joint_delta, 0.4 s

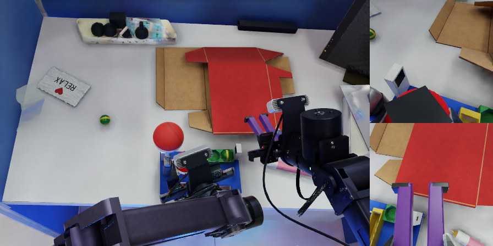R joints 14 64 53 -38 -5 3, 298 -216 190, 61 25 -75, 25 -96 -12, 41. L joints -74 133 101 -69 -65 -101, 270 -44 90, 84 34 -43, 37 -93 -1, 51. Camera 6 4 868, 43 -5 -90, -1 -100 5

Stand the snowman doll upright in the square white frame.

R509458456537514430483 L500500500500500500484
